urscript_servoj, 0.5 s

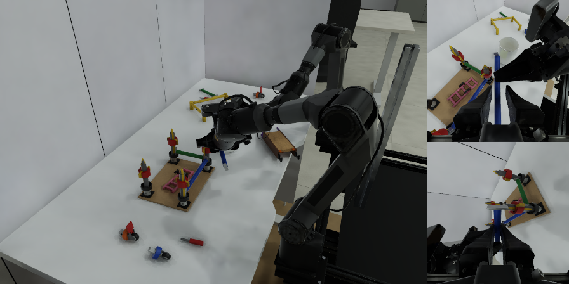R joints 66 104 -53 38 -31 53, 270 105 140, 66 67 -34, -11 -36 -93, 11. L joints -12 71 -40 -52 41 77, 257 137 137, 34 -61 -72, -83 -55 7, 28. Camera -31 842 643, 34 -77 -55, -91 -41 0
servoj([1.1593, 1.8224, -0.9277, 0.6559, -0.5436, 0.9171]) # right
rq_move(226) # right
servoj([-0.2165, 1.2424, -0.6923, -0.8996, 0.7198, 1.3523]) # left
rq_move(184) # left

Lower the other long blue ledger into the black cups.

servoj([1.1650, 1.8245, -0.9274, 0.6600, -0.5454, 0.9150]) # right
rq_move(255) # right
servoj([-0.2164, 1.2446, -0.6893, -0.9044, 0.7050, 1.3602]) # left
rq_move(255) # left
